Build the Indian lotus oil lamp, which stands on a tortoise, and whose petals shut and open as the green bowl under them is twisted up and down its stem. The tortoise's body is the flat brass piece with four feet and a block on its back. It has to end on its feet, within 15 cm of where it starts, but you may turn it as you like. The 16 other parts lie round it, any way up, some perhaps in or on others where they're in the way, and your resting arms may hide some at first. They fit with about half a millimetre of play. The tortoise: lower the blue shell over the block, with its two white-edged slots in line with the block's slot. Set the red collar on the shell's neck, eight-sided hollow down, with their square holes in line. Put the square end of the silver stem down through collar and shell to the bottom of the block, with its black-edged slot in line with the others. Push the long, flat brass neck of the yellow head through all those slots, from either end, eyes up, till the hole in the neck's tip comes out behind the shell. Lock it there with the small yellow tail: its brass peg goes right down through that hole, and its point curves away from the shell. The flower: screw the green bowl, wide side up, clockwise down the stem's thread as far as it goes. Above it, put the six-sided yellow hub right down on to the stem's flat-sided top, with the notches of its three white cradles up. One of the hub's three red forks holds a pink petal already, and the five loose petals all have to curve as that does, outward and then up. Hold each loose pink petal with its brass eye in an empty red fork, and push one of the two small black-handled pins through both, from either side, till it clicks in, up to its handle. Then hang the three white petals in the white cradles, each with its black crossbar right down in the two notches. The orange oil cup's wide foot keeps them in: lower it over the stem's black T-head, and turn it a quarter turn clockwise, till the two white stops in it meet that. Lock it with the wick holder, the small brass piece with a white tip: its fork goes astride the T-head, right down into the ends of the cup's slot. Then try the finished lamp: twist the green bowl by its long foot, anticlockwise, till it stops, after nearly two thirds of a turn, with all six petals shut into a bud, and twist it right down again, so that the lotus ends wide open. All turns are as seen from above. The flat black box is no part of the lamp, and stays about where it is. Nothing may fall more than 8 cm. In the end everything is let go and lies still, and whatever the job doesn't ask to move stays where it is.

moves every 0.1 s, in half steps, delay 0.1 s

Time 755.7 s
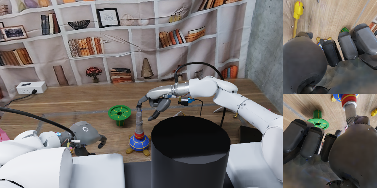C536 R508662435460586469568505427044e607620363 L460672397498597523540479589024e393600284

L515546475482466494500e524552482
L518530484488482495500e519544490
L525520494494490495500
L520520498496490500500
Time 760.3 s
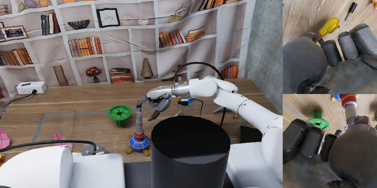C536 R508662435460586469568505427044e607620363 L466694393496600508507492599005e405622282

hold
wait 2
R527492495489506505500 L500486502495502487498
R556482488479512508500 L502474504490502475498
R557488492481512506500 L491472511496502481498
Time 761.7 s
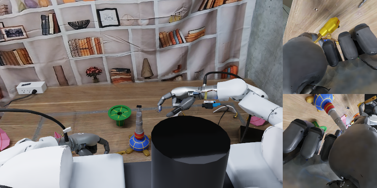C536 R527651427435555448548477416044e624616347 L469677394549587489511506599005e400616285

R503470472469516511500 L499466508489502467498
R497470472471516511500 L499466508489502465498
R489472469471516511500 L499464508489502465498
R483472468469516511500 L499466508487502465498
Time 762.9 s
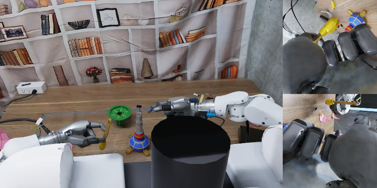C536 R512634408409500458531433433044e633612332 L471654397592525471525518595005e406627297

R446480478485510507500 L504474502493502473498
R444480472487506507500 L506478503492502477498
R446484474494502503500 L506476505490502475498
R442486480496502502500 L506466505489502467498
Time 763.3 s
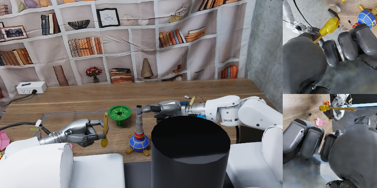C536 R503631404407493463530427438044e630616332 L472648397595508469529518594005e409630299

R459488484 L508464505488502463498
R485494492 L510466505487502465498
L510466505487502465498
L508464503487504465498
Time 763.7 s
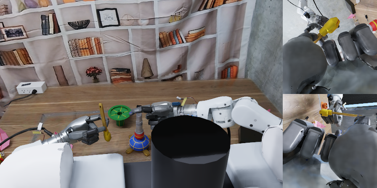C536 R497629402407492464530427439044e627620334 L473640398593481468535518592005e414634300

L508464501487504465498
L510466501488502463498
L512464499488502463498
L512466499487504465498e515510495
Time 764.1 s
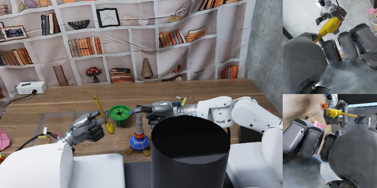C536 R497629402407492464530427439044e627620334 L473632399584455470541516590005e418638299

L508466501489504467499e512508497
L512474499491504473499
L510478501492502477499
L506482501494502481499
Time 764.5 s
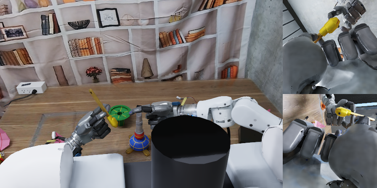C536 R497629402407492464530427439044e627620334 L474625400571436472546513588005e421640298

L504486500495502485499
L504486500495502485499
L504486500495500485499
L504488500495500487499
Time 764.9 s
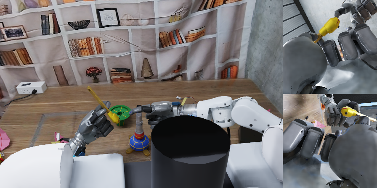C536 R497629402407492464530427439044e627620334 L474622400564428474548511587005e424641297

L502490500495502489499
L502494498497502494499
hold
hold
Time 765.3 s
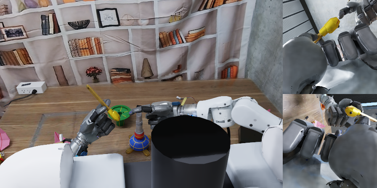C536 R497629402407492464530427439044e627620334 L474620400559424475549510586005e425642296

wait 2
R479496492504500500500
R459494486506498499500
R464492480
R470494483504496500500
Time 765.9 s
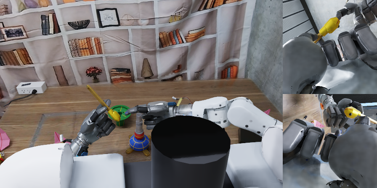C536 R493629401407493464529428437044e625622336 L475620400559423475549510586005e425642296

R471496487
R475494485
R483496488
R483496488
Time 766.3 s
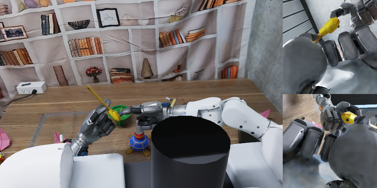C536 R488628399407494463530429436044e621625338 L475620400559423475549510586005e425642296

R483496488
R483496488
R487498491
R487496491
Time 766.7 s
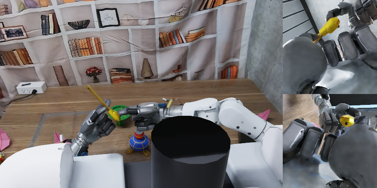C536 R485628398407494463530429436044e620626339 L475620400559423475549510586005e425642296

R487496491
R487496491
R493498491502500500460
R497498494502500500460
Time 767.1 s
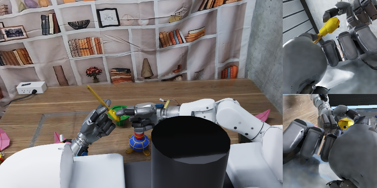C536 R482628397407494463530429436033e618627339 L475620400559423475549510586005e425642296

R498500496500498500482
R500500496500498500482
R500500496500500500482
R498500496
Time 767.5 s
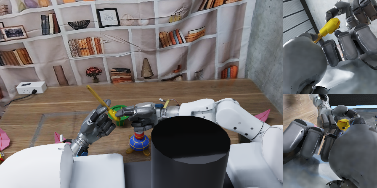C536 R482628397407495463530430435022e618627339 L475620400559423475549510586005e425642296

R498500496
hold
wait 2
L500500502500500500523
L500500502500500500523
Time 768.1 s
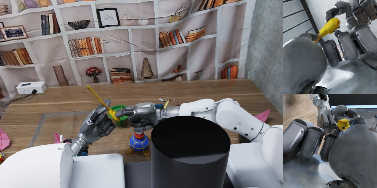C536 R482628397407495463530430435022e618627339 L475620400559423475549510586006e425642296

L494508503500500500515
R502498502 L487516507
R502498504 L481526512
L477530512
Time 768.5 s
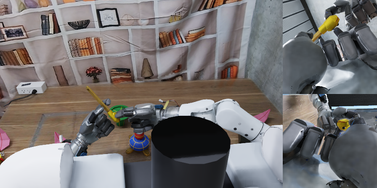C536 R482628396407495463530429436022e618628339 L473622400559423475550510586022e425642297

L485520511
L487516509
L485518507
L485520509
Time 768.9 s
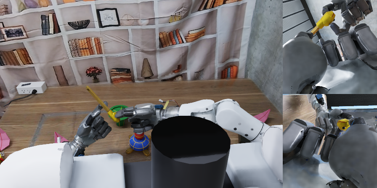C536 R482628396407494463530429436022e618628339 L470626402559423475550510586022e426642299

L489516507
L489512507
L489512507
L489514505
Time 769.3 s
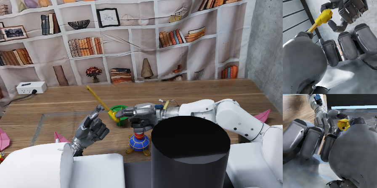C536 R482628396407494463530429436022e618628339 L468628403559423475550510586022e427643301

L491514505
L494508503
L498502504e491496505
Le491496505
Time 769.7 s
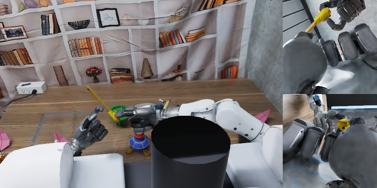C536 R482628396407494463530430436022e618628339 L467630403558423475550510586022e427643303

hold
hold
L496502502
hold
hold
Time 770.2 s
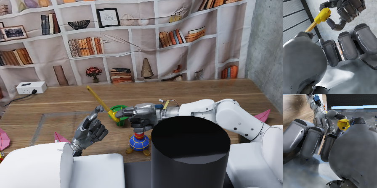C536 R482628396407494463530430436022e618627339 L467630403559423475550510586022e426643303

hold
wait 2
R527488493504500496490 L504508504503498510522
R556478488509502493490 L507514509504496521522
R566470485513502491490 L507514513504496524510
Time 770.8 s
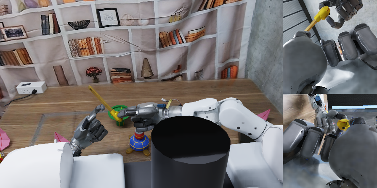C536 R486627396407497463528430434022e621625338 L467631404563426475548511587038e425642304

R542478486509500495490 L505508509502498516500
R543484490511502493490 L505510509502498516500
R560486488515502489490 L509518509504496522500
R570484487517502488490 L507520513504496524500
